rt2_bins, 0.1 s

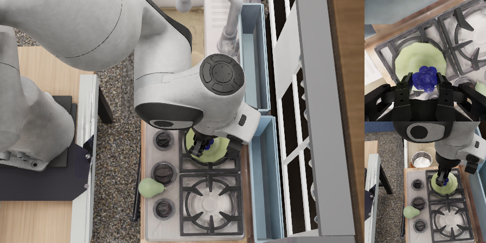R 367 -31 66, -4 -3 -100, -42 -91 5, 37. Camera 318 -285 1027, 0 29 -96, 100 -1 0

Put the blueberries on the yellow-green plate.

0 128 128 128 128 128 128 255
